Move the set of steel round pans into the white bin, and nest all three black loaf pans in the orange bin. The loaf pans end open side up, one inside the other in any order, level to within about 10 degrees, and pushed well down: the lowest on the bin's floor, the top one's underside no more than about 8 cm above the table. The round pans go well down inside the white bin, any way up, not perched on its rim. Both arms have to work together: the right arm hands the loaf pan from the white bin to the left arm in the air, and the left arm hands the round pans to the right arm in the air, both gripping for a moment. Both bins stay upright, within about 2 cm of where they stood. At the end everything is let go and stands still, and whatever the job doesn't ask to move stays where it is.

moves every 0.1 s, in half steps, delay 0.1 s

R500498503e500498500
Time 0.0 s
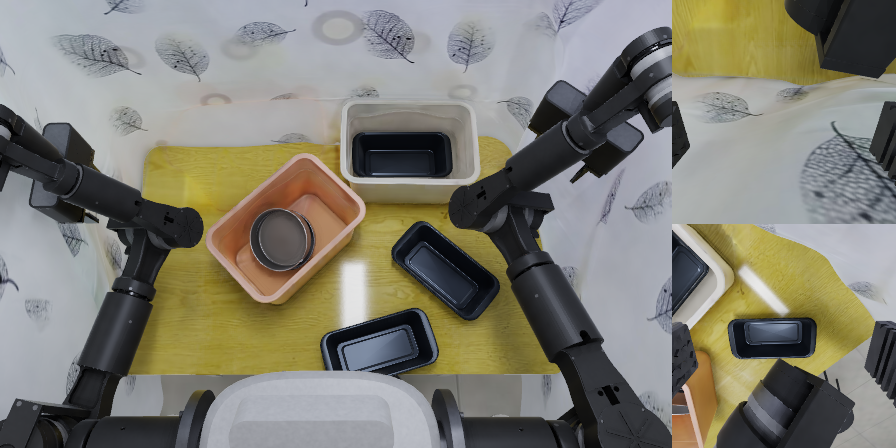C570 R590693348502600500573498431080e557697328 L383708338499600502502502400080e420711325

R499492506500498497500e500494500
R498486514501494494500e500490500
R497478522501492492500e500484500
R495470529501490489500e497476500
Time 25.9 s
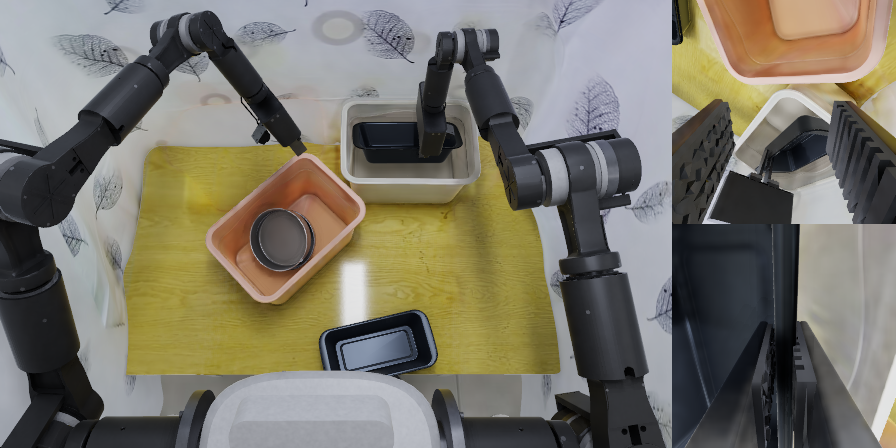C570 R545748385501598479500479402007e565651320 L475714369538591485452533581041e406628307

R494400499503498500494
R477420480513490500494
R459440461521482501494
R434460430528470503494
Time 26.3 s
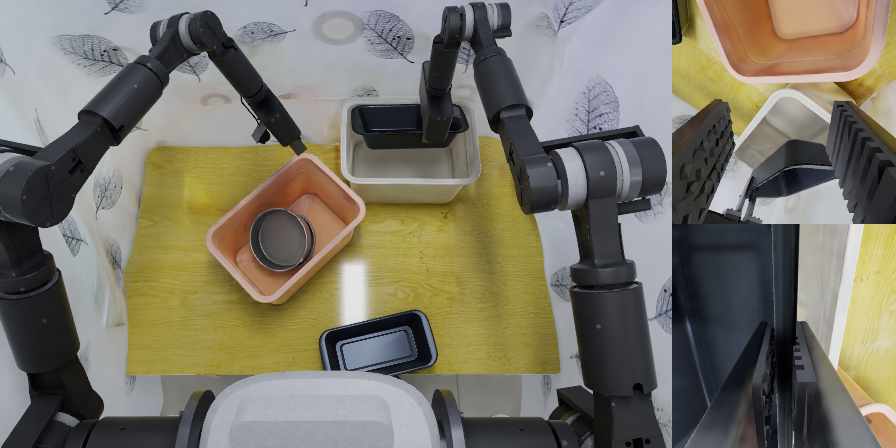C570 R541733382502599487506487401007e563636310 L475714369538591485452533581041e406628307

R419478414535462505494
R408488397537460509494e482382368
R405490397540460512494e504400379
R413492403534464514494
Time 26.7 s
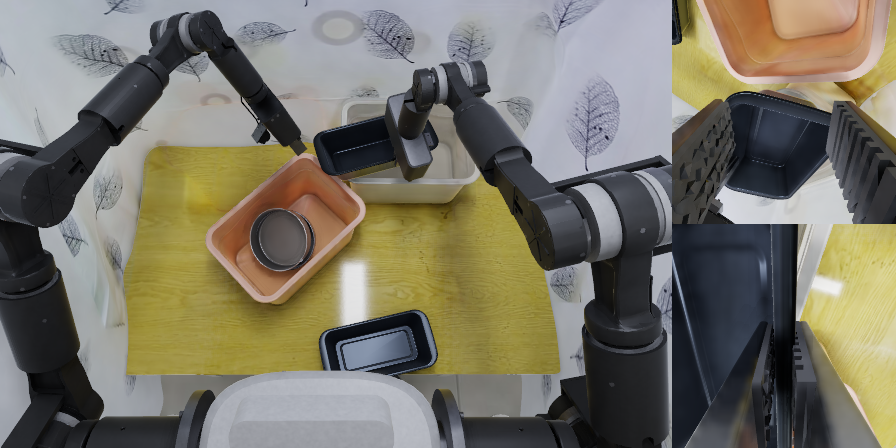C570 R522732364495599516534516407007e557615289 L475714369538591485452533581041e406628307

R427494415528468513494
R451496442517478509494
R470496462509488505494 Le491504505
R486498486505494503494 Le491504505
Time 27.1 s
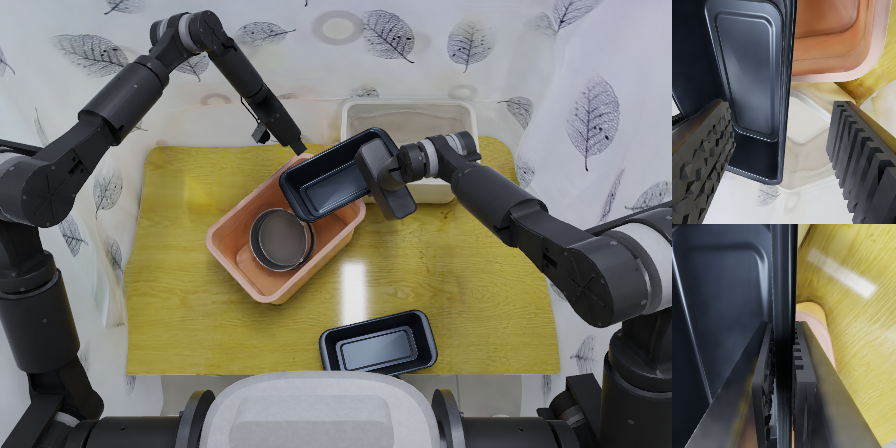C570 R512731352485595529547532418007e560606277 L475714369537592485452533581041e405628307

R497500492e511498504
hold
hold
hold
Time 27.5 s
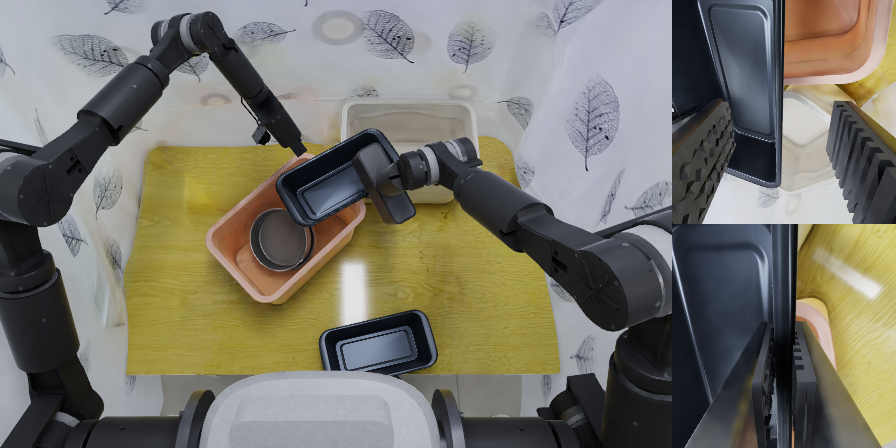C570 R511731351484594529548533419007e561605276 L475714369538591485452533581041e405628308

hold
L506510498
L510520497
L519542492
L528562488501500502500
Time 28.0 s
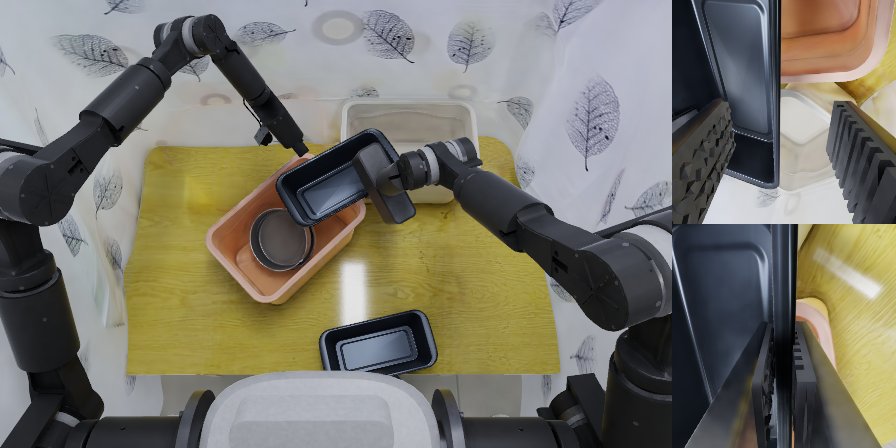C570 R511731351484594529548533419007e561605276 L477718369538591486452533581041e406629308

L526562484
L520552487
L512534493
L506518495
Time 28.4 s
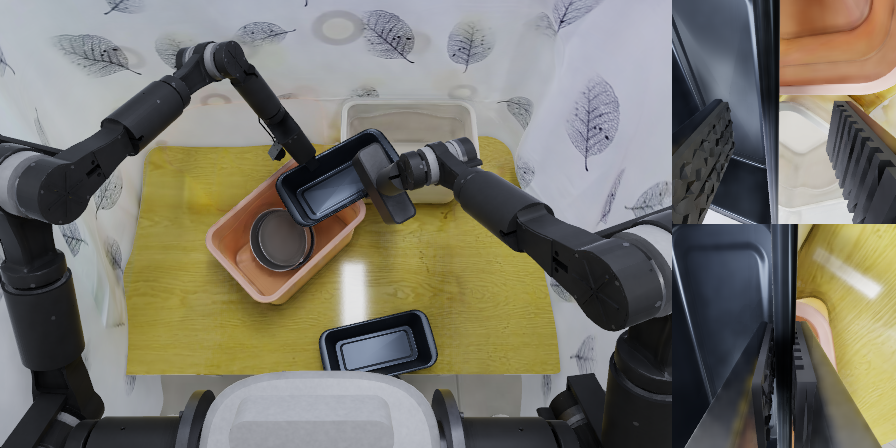C570 R511731351484594529548533419007e561605276 L481729367537592486452532581041e408632310

L503506498
hold
hold
hold
L500500500500500500460
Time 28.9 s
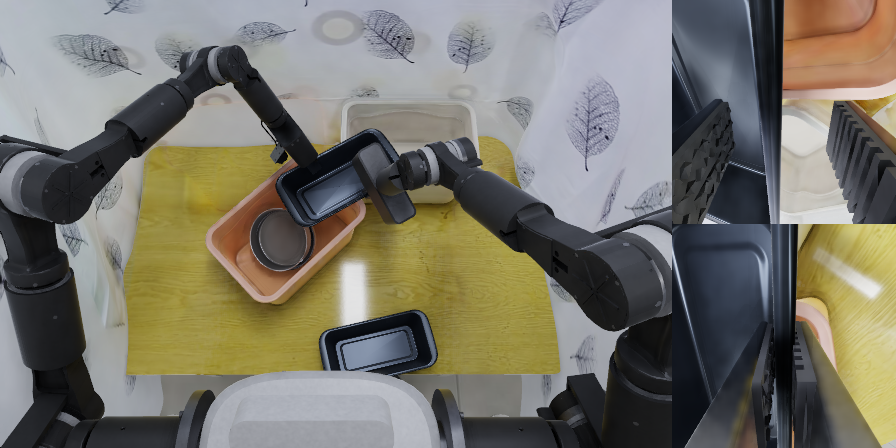C570 R511731351484594529548533419007e561605276 L482729367537592486452532582041e409632310

L500500500500500500460
L500500500500500500475
L500500500500500500493
L500500500500498500493
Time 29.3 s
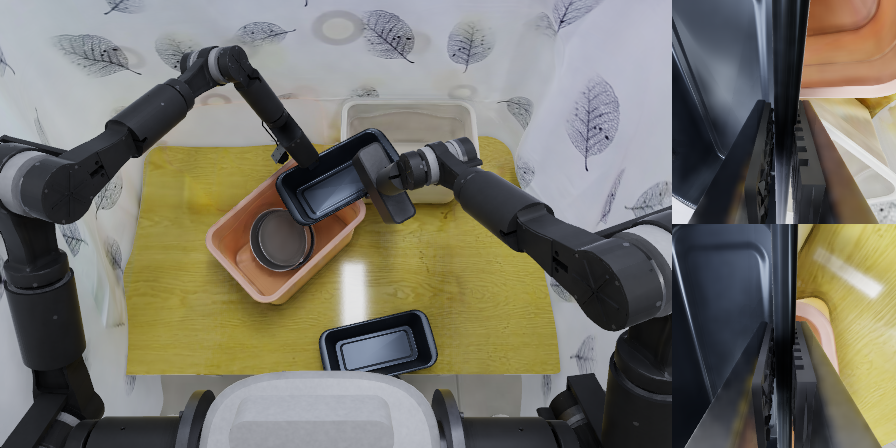C570 R511731351484594529547533418007e561605276 L482729366538592486452532582008e409632310

L500500500500500500493
hold
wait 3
R500500500500500500530
R500500500500500500530
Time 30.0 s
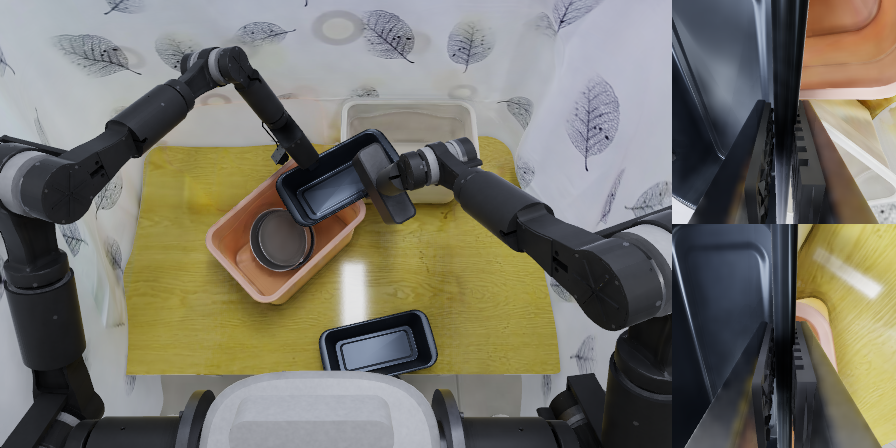C570 R511731351484594529548533419018e561605276 L482729366537592486452532582008e409632310

R500500500500502500518
hold
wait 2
R500490497
R503478495
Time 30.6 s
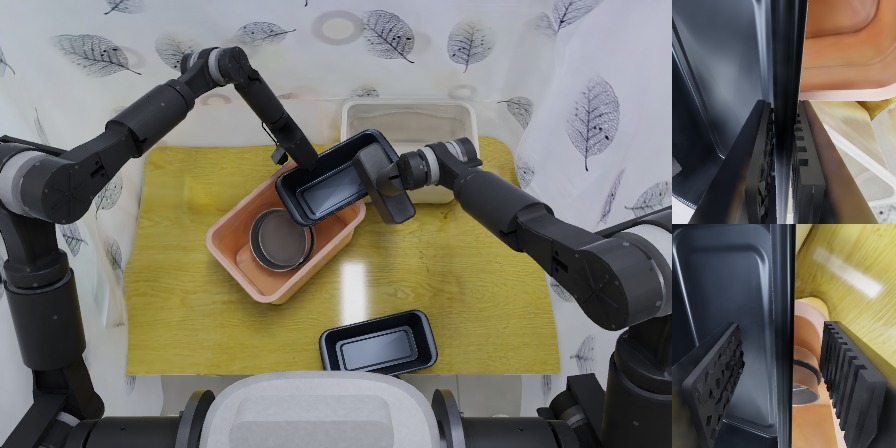C570 R511730350484594529548533418036e562604275 L482729366537592486452532582008e409632310

R508452488
R511430481
R510416484
R510412487
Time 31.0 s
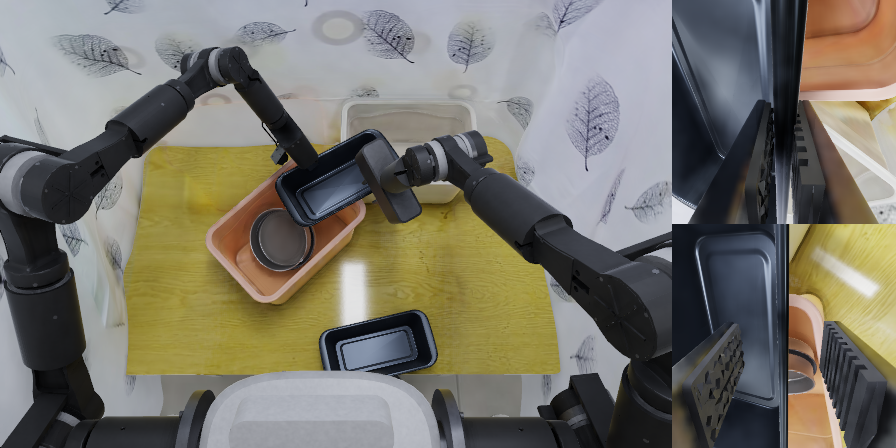C570 R513719347484595528548532418036e564601268 L482729366537592486452532582008e409632310

R506432495 L504502486
R502454499e519490482 L509504473500502500493
R500478500e516496498 L520506438500508500493e490480485
R498492501 L529508411500510500493e490470477
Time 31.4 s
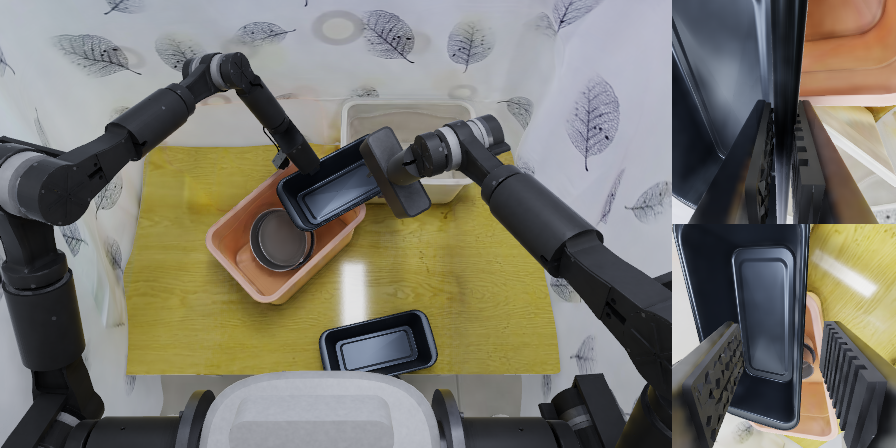C570 R514708346484594529548533418036e567598262 L484731360537592486454532583008e408629308

L538510380499514498493
L541512368500516500493
L539524366500516500493
L540534371500516500493
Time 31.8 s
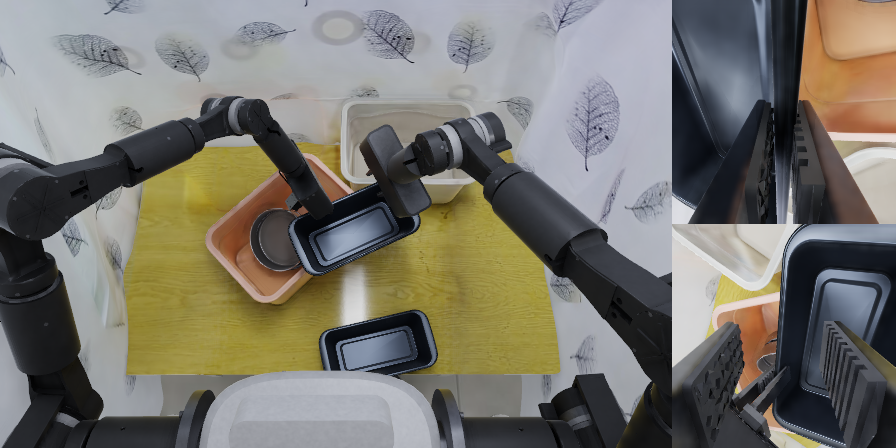C570 R514708346484594529547533418036e568597262 L492734335536592482463532587008e409624302

L537552376498516501493
L535566380498514501493
L535576380498514501493
Re511500507 L533580381498514501493e533536519
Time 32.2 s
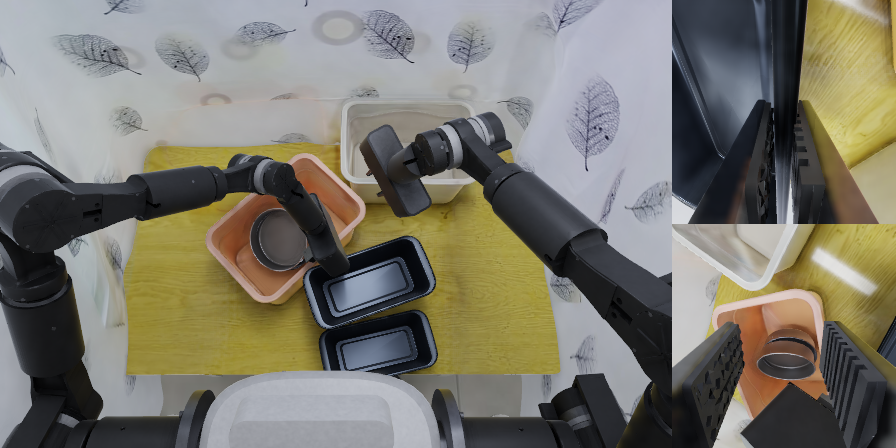C570 R514708346484594529547533418036e568597262 L499745314534592479470531590008e414623300

Re512500508 L529572392497512500493e530540525
L528564404497512500493
L519546434498508501493
L511530456498506501493e516524513
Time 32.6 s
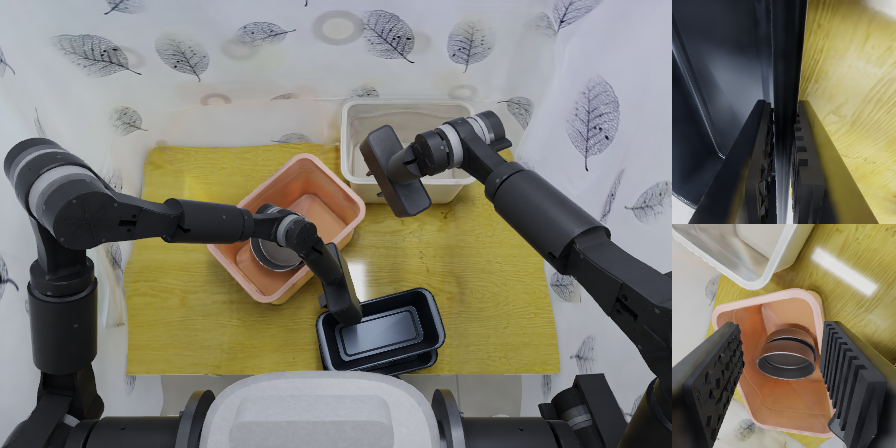C570 R514708346484594529547533418036e570597263 L505760293532592475479532592007e421630303

L503512482e500516513
L502502493
hold
hold
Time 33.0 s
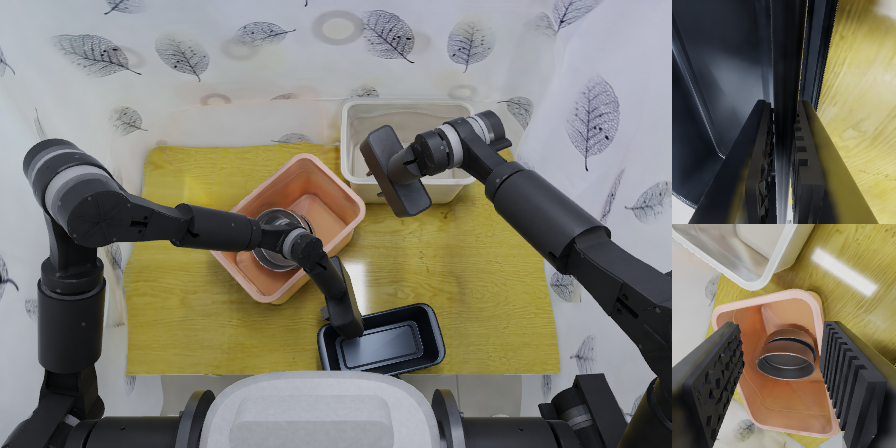C570 R514708346484594529547533418036e570597263 L505761290531592475480533592007e423633305

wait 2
L500510500
L500522500499500498493
L497546500496498498493e493548539
L497566500493498498493e494568551
